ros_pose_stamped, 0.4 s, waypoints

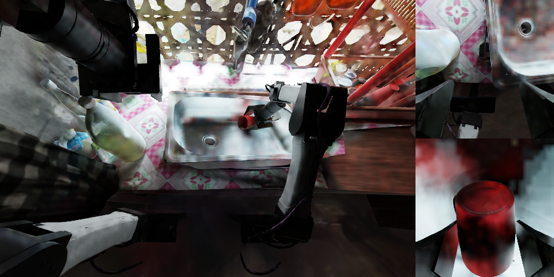R 461 -202 -95, 7 32 -94, -95 -27 -17, 72. L 278 159 310, 48 1 -88, 3 -100 0, 87. Camera 56 7 558, 43 0 -90, 1 -100 1
right_pose: {position: {x: 0.4611, y: -0.2021, z: -0.0946}, orientation: {x: -0.794, y: 0.585, z: 0.065, w: 0.153}}
right_gripper: {position: 0.0720}
left_pose: {position: {x: 0.2779, y: 0.1590, z: 0.3102}, orientation: {x: -0.968, y: -0.015, z: -0.249, w: 0.002}}
left_gripper: {position: 0.0870}

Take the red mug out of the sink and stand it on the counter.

right_pose: {position: {x: 0.4409, y: -0.2014, z: -0.0209}, orientation: {x: -0.795, y: 0.586, z: 0.060, w: 0.146}}
right_gripper: {position: 0.0609}
left_pose: {position: {x: 0.2778, y: 0.1592, z: 0.3102}, orientation: {x: -0.968, y: -0.015, z: -0.249, w: 0.003}}
